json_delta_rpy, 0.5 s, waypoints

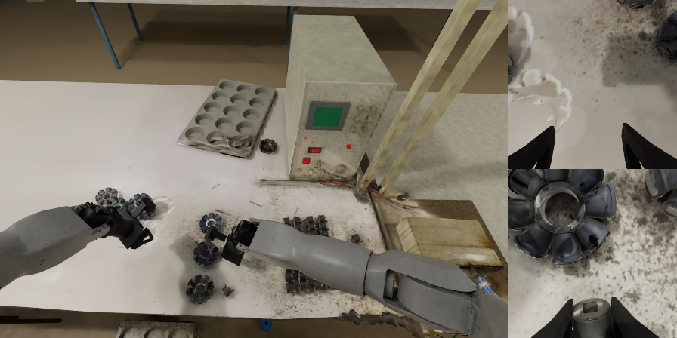R 496 143 6, 11 32 -94, 94 -34 0, 31. L 518 410 106, 28 -25 -93, -67 -74 0, 55. Base. Camera 155 59 861, 65 0 -76, 1 -100 0

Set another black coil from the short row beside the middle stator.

{"right": {"position": {"x": -2.2, "y": 1.0, "z": -8.8}, "rotation": {"roll": -0.1, "pitch": 0.1, "yaw": 0.3}, "grip": 0.00}, "left": {"position": {"x": 0.2, "y": -0.1, "z": 0.0}, "rotation": {"roll": 0.1, "pitch": 0.0, "yaw": 0.0}, "grip": 0.62}}
